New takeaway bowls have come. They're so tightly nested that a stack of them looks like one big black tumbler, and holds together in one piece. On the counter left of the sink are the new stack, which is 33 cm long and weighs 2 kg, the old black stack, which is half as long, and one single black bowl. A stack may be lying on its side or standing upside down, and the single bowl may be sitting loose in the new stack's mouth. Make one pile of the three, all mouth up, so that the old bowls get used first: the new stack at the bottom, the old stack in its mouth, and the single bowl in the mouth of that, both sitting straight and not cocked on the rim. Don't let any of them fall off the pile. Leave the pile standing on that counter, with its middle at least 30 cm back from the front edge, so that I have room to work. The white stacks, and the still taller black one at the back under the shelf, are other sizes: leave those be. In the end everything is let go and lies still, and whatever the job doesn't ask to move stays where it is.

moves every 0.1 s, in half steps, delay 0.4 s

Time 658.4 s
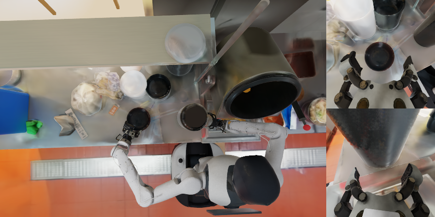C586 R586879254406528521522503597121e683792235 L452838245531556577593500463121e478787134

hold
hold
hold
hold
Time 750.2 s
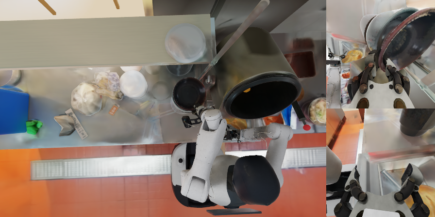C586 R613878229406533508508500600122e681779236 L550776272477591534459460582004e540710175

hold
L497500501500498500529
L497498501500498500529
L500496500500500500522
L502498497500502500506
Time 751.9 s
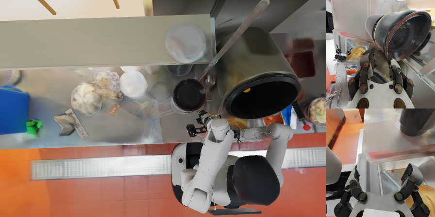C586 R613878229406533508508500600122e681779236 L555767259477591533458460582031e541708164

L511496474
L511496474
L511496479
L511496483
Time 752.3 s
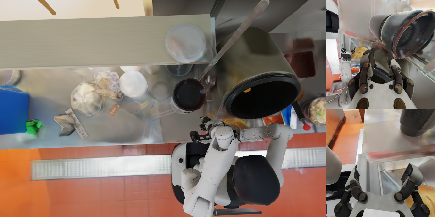C586 R613878229406533508508500600122e681779236 L560766251477591534459460582031e543708157

L509498485e519502484
L509498485e522502483
L506498487
L506498487
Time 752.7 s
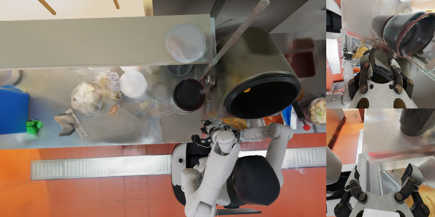C586 R613878229406533508508500600122e681779236 L561765247477591534459460582031e545708152

L506498490
L506498494
L504500498
hold
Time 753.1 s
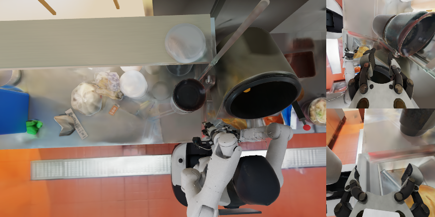C586 R613878229406533508508500600122e681779236 L563765244477591534459460582031e547709149

hold
hold
hold
hold
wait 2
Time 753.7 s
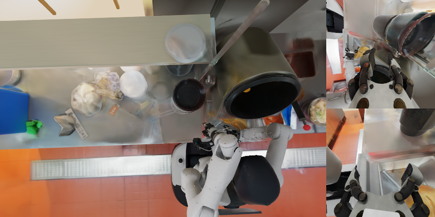C586 R613878229406533508508500600122e681779236 L563765243477591534459459582031e547709148

hold
hold
hold
hold
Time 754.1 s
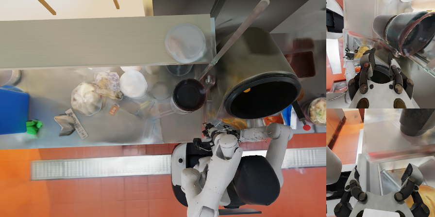C586 R613878229406533508508500600122e681779236 L563765243477591534459459582031e547709148

hold
hold
hold
hold
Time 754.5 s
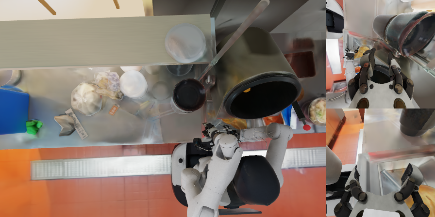C586 R613878229406533508508500600122e681779236 L563765243477591534459459582031e547709148

hold
hold
hold
hold
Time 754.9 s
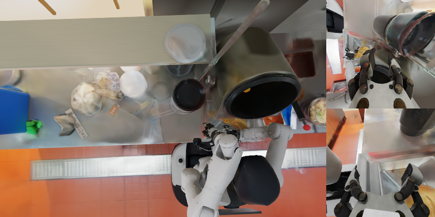C586 R613878229406533508508500600122e681779236 L563765243477591534459459582031e547709148

done
